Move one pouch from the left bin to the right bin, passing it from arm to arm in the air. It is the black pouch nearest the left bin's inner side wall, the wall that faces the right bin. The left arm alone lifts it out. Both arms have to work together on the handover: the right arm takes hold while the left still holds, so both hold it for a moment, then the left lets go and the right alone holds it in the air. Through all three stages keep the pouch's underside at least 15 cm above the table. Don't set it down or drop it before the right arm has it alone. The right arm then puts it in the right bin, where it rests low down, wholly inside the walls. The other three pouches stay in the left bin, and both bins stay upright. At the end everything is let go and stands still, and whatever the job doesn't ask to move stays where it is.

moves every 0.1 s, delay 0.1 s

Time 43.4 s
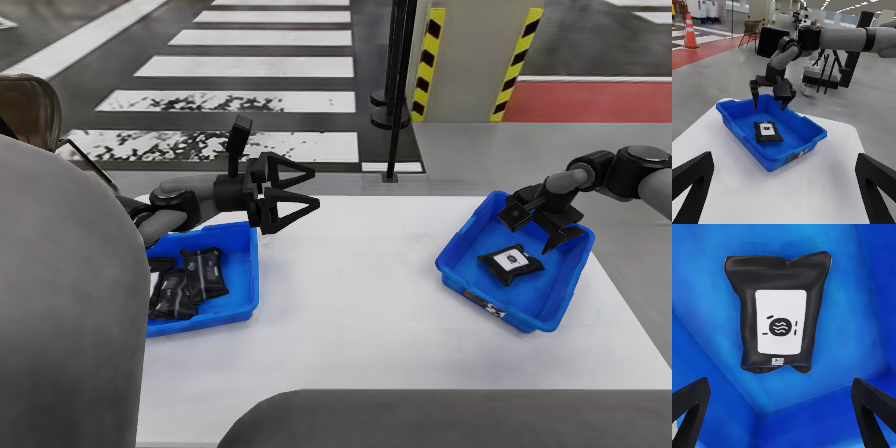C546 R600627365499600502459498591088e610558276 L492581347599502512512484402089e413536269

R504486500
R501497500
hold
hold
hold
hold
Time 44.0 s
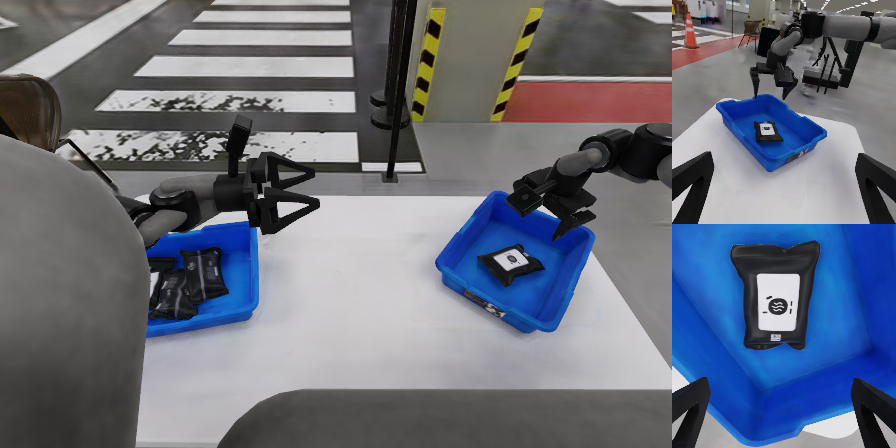C546 R601622366501600504459497591088e612555275 L492581347599502512512484402089e413536269

hold
hold
hold
hold
hold
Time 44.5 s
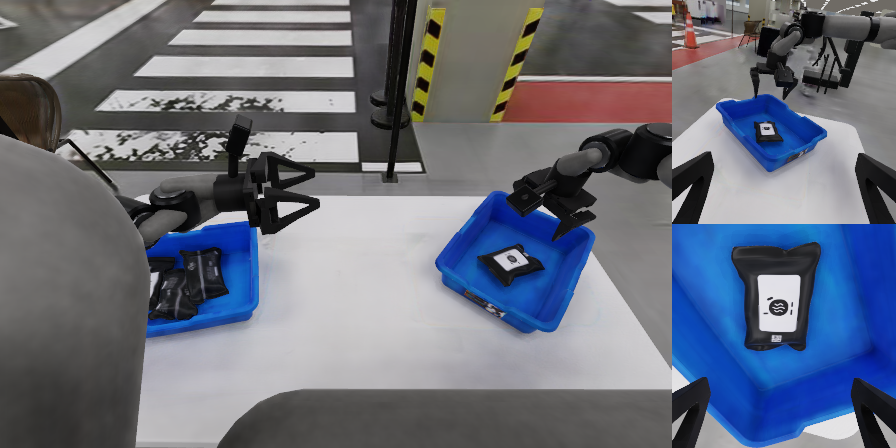C546 R601622366500600504459497591088e612555275 L492581347599502512512484402089e413536269

hold
hold
hold
hold
hold
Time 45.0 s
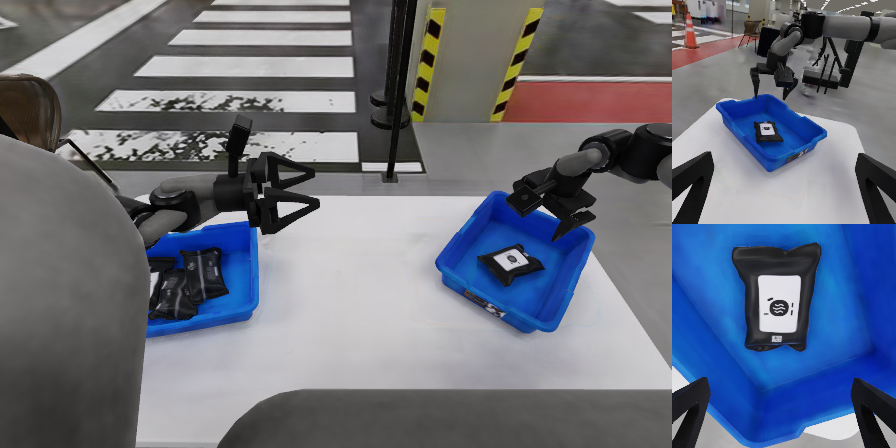C546 R601622366500600504459497591088e612555275 L492581347599502512512484402089e413536269

done
